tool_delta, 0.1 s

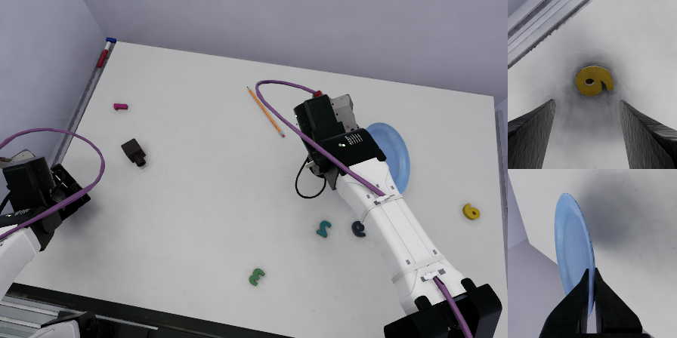R 225 632 252, 53 73 43, -81 59 1, 5. L -439 741 204, -45 76 47, 75 3 66, 61. Camera 779, 0 93 36, 100 0 0

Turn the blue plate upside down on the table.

R486516448473491522495 L522508499500509495499
